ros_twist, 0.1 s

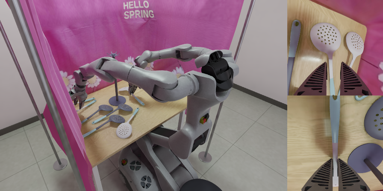R 663 -43 41, 33 8 -94, 0 100 9, 14. L 740 391 75, 38 9 -92, 88 26 40, 43. Camera -391 696 897, 63 -53 -57, -64 -77 0

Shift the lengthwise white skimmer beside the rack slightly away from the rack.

right_twist: {linear: {x: 0.000, y: 0.000, z: 0.000}, angular: {x: -0.01, y: 0.00, z: 0.02}}
right_gripper: {position: 0.000}
left_twist: {linear: {x: 0.000, y: 0.000, z: 0.000}, angular: {x: 0.00, y: 0.00, z: 0.00}}
left_gripper: {position: 0.044}
